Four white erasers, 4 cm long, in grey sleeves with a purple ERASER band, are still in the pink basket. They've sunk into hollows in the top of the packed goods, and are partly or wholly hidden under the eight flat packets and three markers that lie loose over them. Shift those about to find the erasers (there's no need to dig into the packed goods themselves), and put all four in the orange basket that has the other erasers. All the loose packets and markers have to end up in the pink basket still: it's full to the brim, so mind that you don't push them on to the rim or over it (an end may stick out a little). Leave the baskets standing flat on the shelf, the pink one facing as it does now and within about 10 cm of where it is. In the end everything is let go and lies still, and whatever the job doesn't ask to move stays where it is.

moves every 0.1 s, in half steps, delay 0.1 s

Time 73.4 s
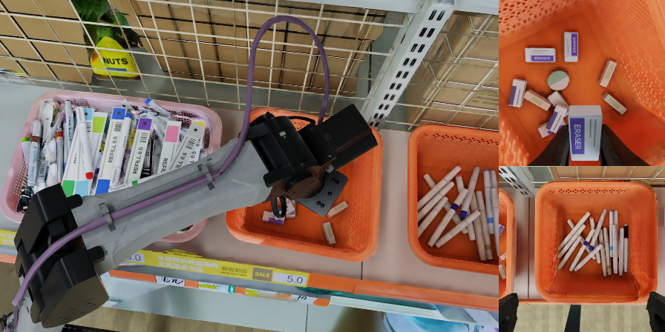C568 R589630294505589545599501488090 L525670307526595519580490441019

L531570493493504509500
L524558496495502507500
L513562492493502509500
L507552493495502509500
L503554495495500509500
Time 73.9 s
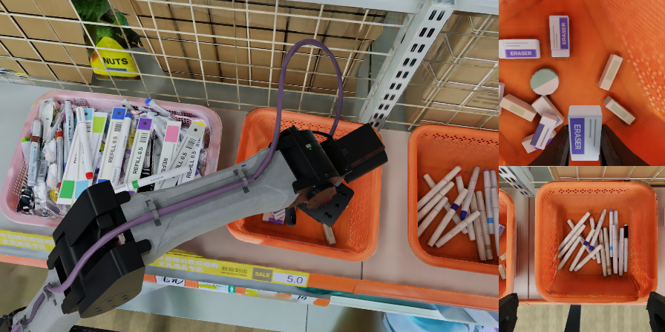C568 R589630294505589545599501488090 L527682306519597515579494440019

L503554495495500509500
L503546495495500507500
L506530497
L506522497
L506520499498502498500
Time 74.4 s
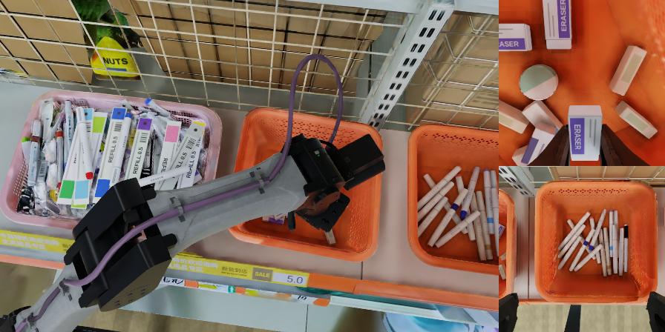C568 R589630294505589545599501488090 L526691305513599511580497440019

L506522499
L502528498495504497500
L500534498496504499500
L499536496496504499500
L504528499
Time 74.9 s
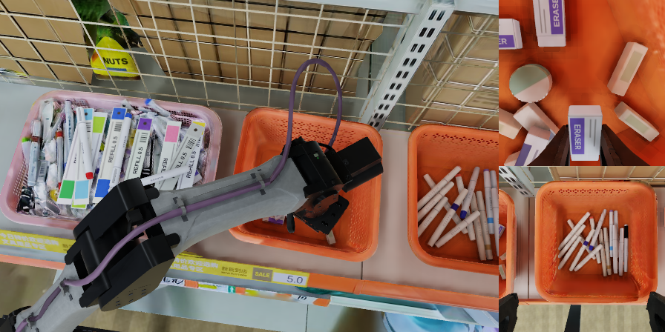C568 R589630294505589545599501488090 L526693304513599509579495439019

L502524502
L502520502
L500518502498502498514
L500516502498502500509
L498516502498500500505
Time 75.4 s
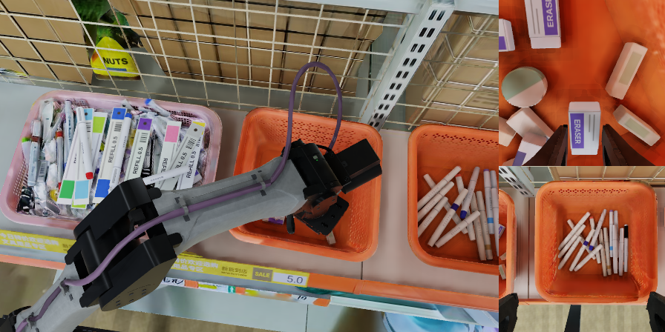C568 R589630294505589545599501488090 L527695304515599509578494438027

L496516503
L498516502
L498516502
L496516503
L498516502
L498516502
L498516502
L496514503
L496516503
L496514503
L498512502
